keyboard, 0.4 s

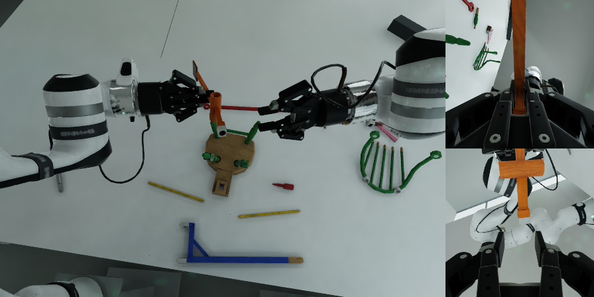R 89 419 280, -98 4 -18, 11 93 -35, 39. L -28 467 376, 99 9 12, 5 -95 31, 14. Camera 756, 1 89 45, 100 -1 0

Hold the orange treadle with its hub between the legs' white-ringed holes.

R> a7 s1 L> d12 r8 s3 l3 x14
